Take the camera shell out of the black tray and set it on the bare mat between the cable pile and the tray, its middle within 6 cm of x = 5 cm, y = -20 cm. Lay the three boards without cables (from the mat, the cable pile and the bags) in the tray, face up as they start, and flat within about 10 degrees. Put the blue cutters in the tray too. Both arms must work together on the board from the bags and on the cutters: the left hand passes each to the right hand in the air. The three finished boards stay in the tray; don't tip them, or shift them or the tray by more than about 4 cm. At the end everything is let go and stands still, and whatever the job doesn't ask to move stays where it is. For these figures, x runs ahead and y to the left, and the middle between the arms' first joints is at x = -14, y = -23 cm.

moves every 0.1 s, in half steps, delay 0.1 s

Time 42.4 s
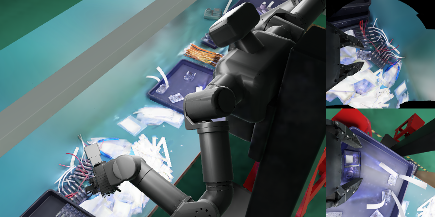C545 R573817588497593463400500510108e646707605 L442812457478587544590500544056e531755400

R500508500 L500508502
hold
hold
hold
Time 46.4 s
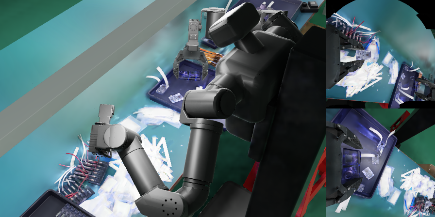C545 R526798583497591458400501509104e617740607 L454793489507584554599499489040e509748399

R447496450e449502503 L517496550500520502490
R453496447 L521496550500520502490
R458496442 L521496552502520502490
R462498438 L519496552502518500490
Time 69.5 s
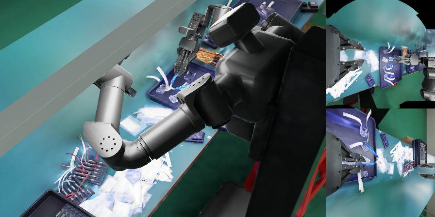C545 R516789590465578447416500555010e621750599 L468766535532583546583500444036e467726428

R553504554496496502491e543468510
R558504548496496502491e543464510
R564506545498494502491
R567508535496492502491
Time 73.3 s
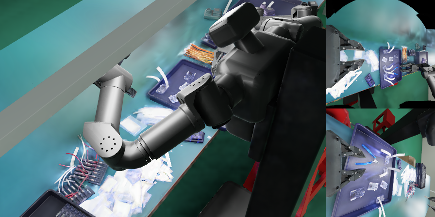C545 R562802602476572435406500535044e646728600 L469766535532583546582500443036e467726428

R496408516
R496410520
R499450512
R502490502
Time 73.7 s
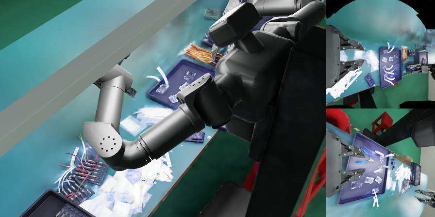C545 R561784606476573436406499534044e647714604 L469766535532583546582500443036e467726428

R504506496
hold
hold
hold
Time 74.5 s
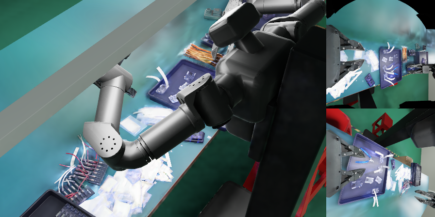C545 R561783606477573436406500534044e647712605 L469766535532583546582500443036e467726428

hold
hold
hold
hold
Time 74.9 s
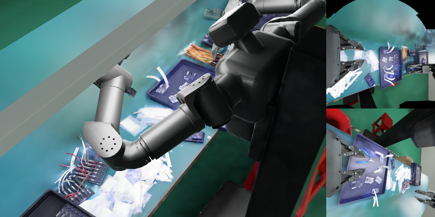C545 R561783606477573436406500534044e647712605 L469766535532583546582500443036e467726428

hold
hold
hold
hold
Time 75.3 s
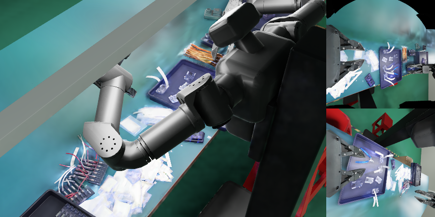C545 R561783606477573436406500534044e647712604 L469766535532583546582500443036e467726428

done
